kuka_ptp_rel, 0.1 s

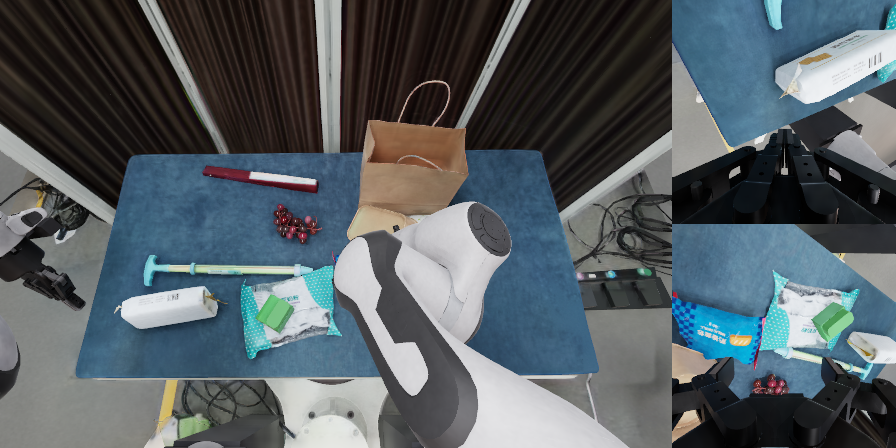R joints -5 -22 25 -158 52 139 91, 370 -62 196, 8 43 -90, -41 84 36, 85. L joints 5 17 35 -120 -10 99 14, 332 505 150, -42 -38 -82, -11 -88 46, 1. Camera 182 -27 874, 40 1 -91, 0 -100 -1

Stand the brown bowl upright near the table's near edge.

R: PTP_REL {A1 -0.67, A2 -0.47, A3 -1.96, A4 -0.63, A5 1.17, A6 -0.65, A7 -0.98}
L: GRIP(0.0)
